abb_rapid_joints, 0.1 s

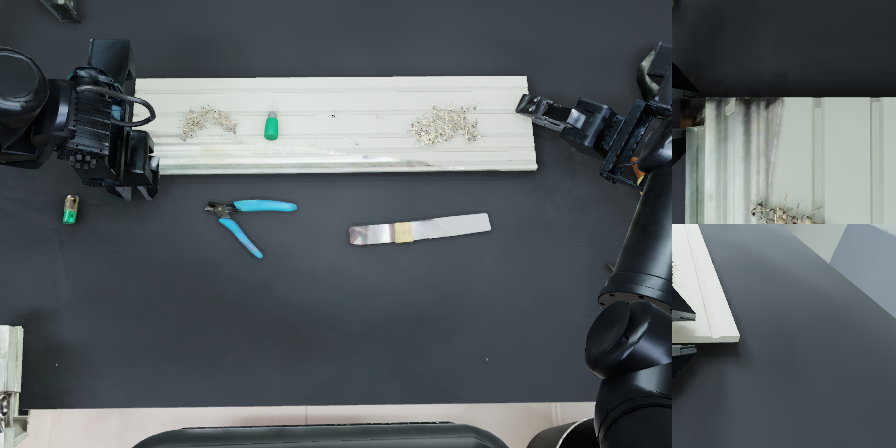R joints -37 -9 -31 -48 13 61 56, 569 -302 26, 58 61 -54, 0 -66 -75, 19. L joints -58 36 -75 -61 128 60 55, 457 235 15, -1 1 -100, 1 -100 -1, 22. Camera 149 -4 863, 29 -3 -96, -1 -100 3
T_ROB_R: MoveAbsJ [-37.3,-9.4,-31.2,-47.7,12.8,60.6,55.9], vmax, fine, tool0;
T_ROB_R: g_MoveTo 19.1;
T_ROB_L: MoveAbsJ [-57.9,36.0,-74.9,-60.8,127.9,59.9,55.1], vmax, fine, tool0;
T_ROB_L: g_MoveTo 22.1;

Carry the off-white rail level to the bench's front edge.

T_ROB_R: MoveAbsJ [-36.0,-9.5,-29.0,-52.6,9.5,64.2,55.1], vmax, fine, tool0;
T_ROB_R: g_MoveTo 0.0;
T_ROB_L: MoveAbsJ [-58.5,37.5,-74.1,-63.2,130.5,60.1,57.5], vmax, fine, tool0;
T_ROB_L: g_MoveTo 0.0;
